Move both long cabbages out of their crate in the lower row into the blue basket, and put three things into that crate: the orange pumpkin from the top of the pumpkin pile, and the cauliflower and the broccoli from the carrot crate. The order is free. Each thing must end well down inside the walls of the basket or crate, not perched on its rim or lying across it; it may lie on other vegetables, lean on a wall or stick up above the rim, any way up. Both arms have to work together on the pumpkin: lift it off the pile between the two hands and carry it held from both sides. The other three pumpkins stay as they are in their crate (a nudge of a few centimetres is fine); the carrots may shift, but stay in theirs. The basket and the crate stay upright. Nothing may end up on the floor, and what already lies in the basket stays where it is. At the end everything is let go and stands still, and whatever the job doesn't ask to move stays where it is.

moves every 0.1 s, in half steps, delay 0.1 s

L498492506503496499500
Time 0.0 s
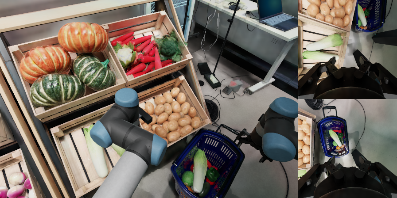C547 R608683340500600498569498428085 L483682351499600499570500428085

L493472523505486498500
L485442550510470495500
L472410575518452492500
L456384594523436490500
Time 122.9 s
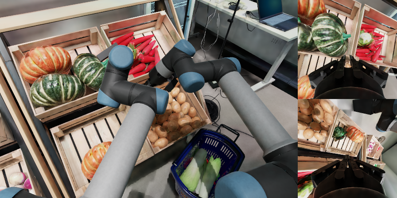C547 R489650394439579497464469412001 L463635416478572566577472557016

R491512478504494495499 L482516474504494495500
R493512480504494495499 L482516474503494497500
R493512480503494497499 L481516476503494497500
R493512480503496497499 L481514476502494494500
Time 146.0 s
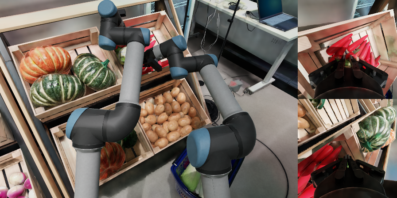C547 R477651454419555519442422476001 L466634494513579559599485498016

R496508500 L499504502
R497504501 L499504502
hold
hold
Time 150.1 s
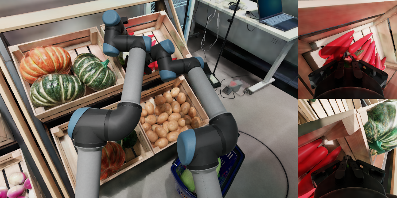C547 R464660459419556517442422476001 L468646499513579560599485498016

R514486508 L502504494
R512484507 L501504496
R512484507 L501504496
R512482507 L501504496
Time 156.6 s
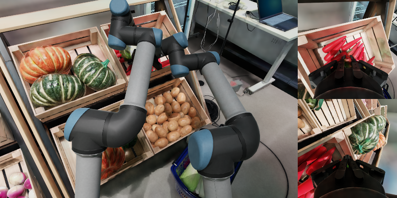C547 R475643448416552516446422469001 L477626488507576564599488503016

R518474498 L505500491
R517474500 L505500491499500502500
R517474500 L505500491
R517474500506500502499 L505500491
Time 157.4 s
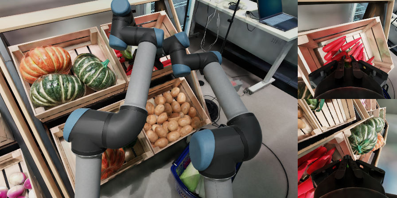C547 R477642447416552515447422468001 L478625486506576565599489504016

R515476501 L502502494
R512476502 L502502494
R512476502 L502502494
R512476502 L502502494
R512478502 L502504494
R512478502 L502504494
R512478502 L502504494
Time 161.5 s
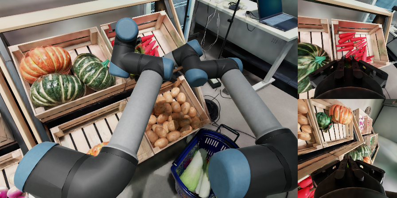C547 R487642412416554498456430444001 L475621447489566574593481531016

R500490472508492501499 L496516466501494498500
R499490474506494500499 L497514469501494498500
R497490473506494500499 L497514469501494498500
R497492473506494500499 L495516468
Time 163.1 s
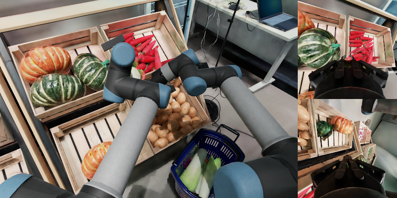C547 R485650396420559488463436433001 L466628427480562576586475544016

R492496476506494500499 L492520471501496498500
R494494476508494501499 L493520474501496498500
R493494478508494501499 L495520474501496498500
R493496480506494500499 L493520474501494498500
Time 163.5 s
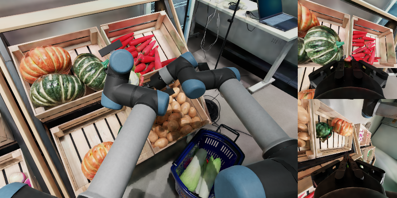C547 R484653393421560487465438430001 L464630423478561576584473546016

R491498479506492500499 L491522473501494498500
R491498479506492500499 L489524472501494498500
R491498479506492500499 L489524472501494498500
R491498479506494500499 L491522473501494498500
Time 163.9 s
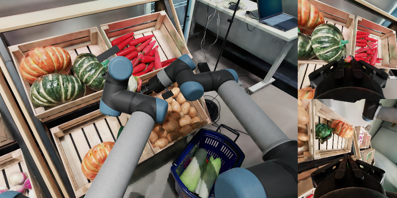C547 R482656389423561484467440427001 L461632418475560576582471550016

R491498478506494502499 L491522473499496497500
R491498479506494502499 L493522474501496498500
R488498481506492500499 L490524475501496496500
R487500482506492500499 L488524476501494496500
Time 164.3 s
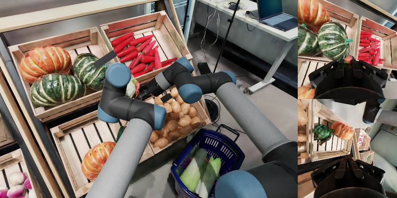C547 R481658386424562482470441425001 L458635414473559576579469552016

R487500482506494500499 L488526476499494497500
R487502484506494502499 L488526476499494497500
R487502484504494500499 L488526476501494498500
R485502484506492500499 L488526476
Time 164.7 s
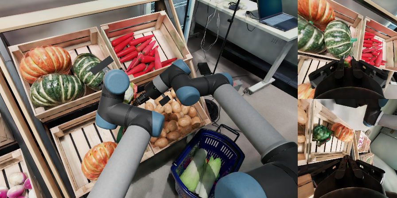C547 R479661383426564480472443423001 L455638410470558576576467556016

R485502484504492500499 L488526476501494498500
R486502486506492502499 L488526476
R485504488504494501499 L487526478501494496500
R485504490506494502499 L486528480501496498500
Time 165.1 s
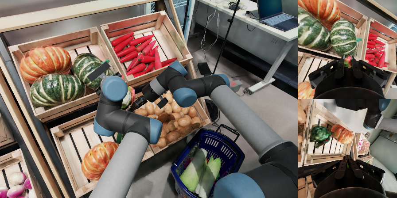C547 R477664381428565477475444421001 L452641406468557575574465558016

R483506489506494500499 L486528482501494498500
R482506491506492500499 L484528481499494497500
R480506490506492500499 L484528481499494497500
R480506490504492501499 L484528481500494496500
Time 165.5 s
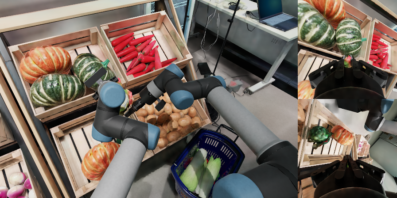C547 R475667379430567475478446419001 L448645402465557575570463561016

R482506491504494501499 L484528481501494498500
R482504491504494501499 L486528482501494498500
R481506493506494500499 L486528482501496498500
R479506494506494500499 L485528484500496496500
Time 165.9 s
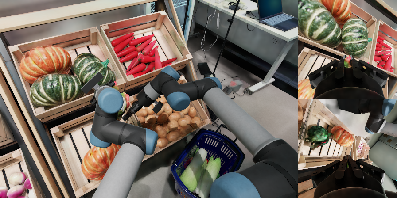C547 R473671377432568473480447417001 L444648399463556574567461563016

R478506496506494502499 L482530485500496496500
R478506496504494501499 L482530487499494497500
R478506496504492501499 L482530487501496498500
R478506496504492500499 L482528487501496498500
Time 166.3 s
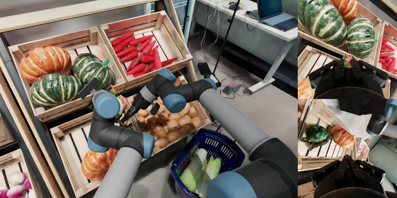C547 R470675376434569472482449416001 L440652397461556573564460565016

R478506496506492502499 L482528485501496496500
R478504496506494502499 L484528485499494497500
R477506498504494501499 L483528487499494497500
R477506498 L484530492
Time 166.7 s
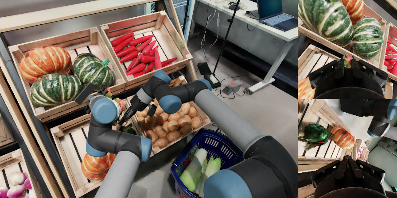C547 R467678375436570470485450415001 L436655395459556572561458567016

R477506500504494501499 L481532493499496497500
R477506500504494501499 L481532493500496496500
R477508500504494500499 L482532491500496496500
R475508499504496500499 L482532491499496497500
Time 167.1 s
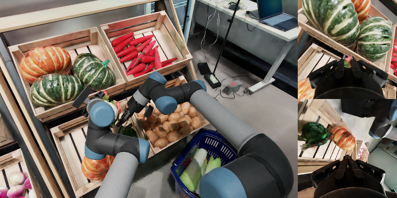C547 R463682375438571468488451414001 L432660393458556571558456569016

R475508499504494501499 L481532493499496497500
R476506502504494501499 L483530494
R476506502 L482532496499498497500
R475508503502496501499 L484532496499496497500
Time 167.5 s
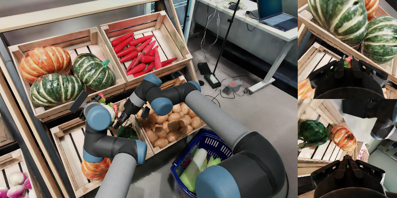C547 R460685375440573467490452413001 L428663392456556571556455570016

R475508503502496501499 L482534497
R475508503502494501499 L484534498497498497500
R475508503 L482534497497498497500
R475508503502496501499 L484534498
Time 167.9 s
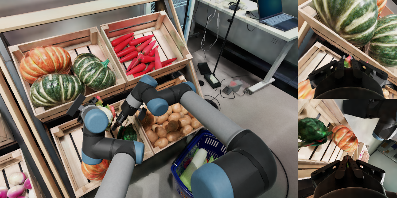C547 R457689376441573465492452413001 L424668392455556569553454571016

R475508503502496501499 L482534497497496497500
R475506503 L483532500
R475508503502496501499 L483534500497498497500
R475508503 L485534501497500497500
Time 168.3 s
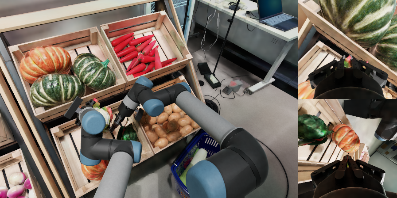C547 R454693376443574464493452413001 L420672392454557568551454573016

R475510503500496500499 L485536501497498497500
R475510503 L487534501
R475510503500496500499 L487534501497498497500
R475508503 L485534499
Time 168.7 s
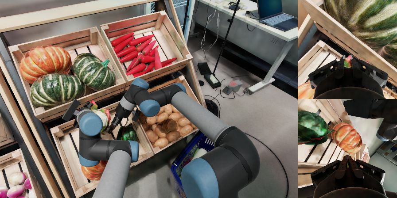C547 R450698377445574462494451413001 L416677392454558567549454574016

R475508503502496501499 L485536501498498495500
R477508504502498501499 L487534501
R477510504500498500499 L489536502497498497500
R478510502 L489536500495500496500
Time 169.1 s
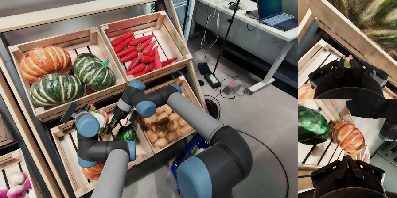C547 R447702377447575461494451413001 L413682392453559566547453575016

R478512502500498500499 L489538500495500496500
R478510502 L489538500
R479512505500496500499 L490538503497500497500
R478512502 L490538503
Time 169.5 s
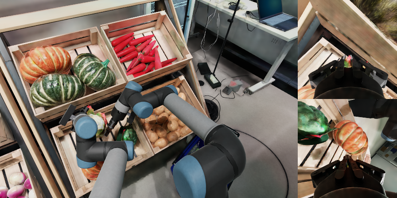C547 R445706378449576460494450414001 L410687392454561565545454576016

R477512504499498502499 L490538503495500496500
R478508502499498502499 L491534501
R480508503 L493534502495500496500
R480510501500498500499 L493536502495500496500
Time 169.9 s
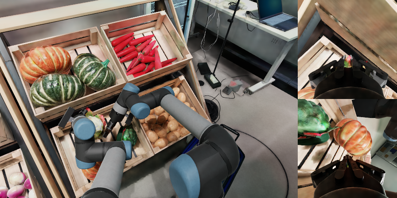C547 R443710378450576458495449414001 L407692393454562563544454577016

R480512501500500500499 L493538502495500496500
R478512500498500499499 L493538502495500496500
R478512500 L493538502495500496500
R478512500497498501499 L493538502495500496500
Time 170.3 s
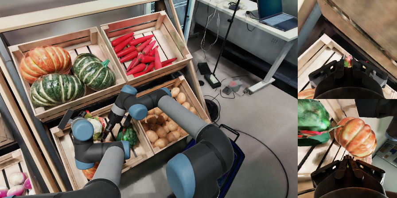C547 R441715379452576456494447415001 L404698393454564561542455579016

R481508499 L495534502495502496500
R481508499497500501499 L495534502495502496500
R481508499 L495536502495502496500
R479512499497500501499 L495538502495502496500
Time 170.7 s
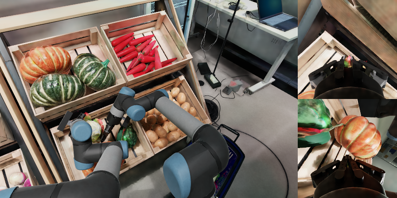C547 R439719379453576455493446416001 L402703393455566560541456580016

R479510499497500501499 L495536502495502496500
R477510498496500500499 L493536502493502495500
R481504499 L497530503495502496500
R481504499 L497528503495502496500
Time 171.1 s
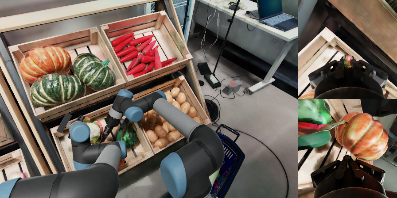C547 R437724378454575453493444418001 L400708393457569558541457581016

R483504500499500502499 L499526504
R482506502 L499530504495502496500
R484504503497500501499 L500526504
R484502503 L500526504
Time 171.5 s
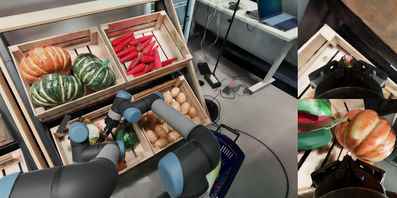C547 R436727379455575452492443418001 L399712394458570557540458581016

R483500500 L499522504496502499500
R485496501 L501520503
R487496501 L503516503
R488496504 L505516504
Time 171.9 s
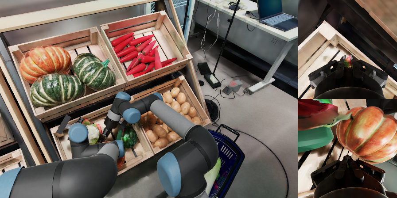C547 R435729379455575451492442419001 L398715394458571557541459582016

R488498504 L503518503
R487496506 L503518503
R488496504501502503499 L503516503
R488494504 L504514506
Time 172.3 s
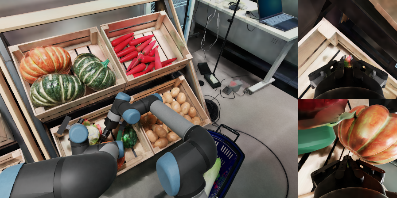C547 R434731380455575451492442419001 L397717395458571557541459582016

R488492504 L505514504
R488494504 L505514504
R488492504 L506512502
R489492502 L506512502
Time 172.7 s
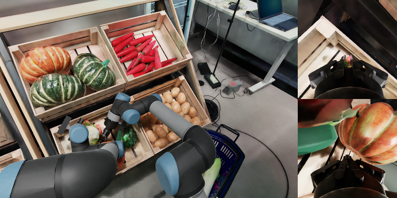C547 R434732380455575451491442419001 L397718395458571557541459582016

R489490502 L506512502
R490490503 L505512504
R490492505 L505512504
R490492505 L507510505
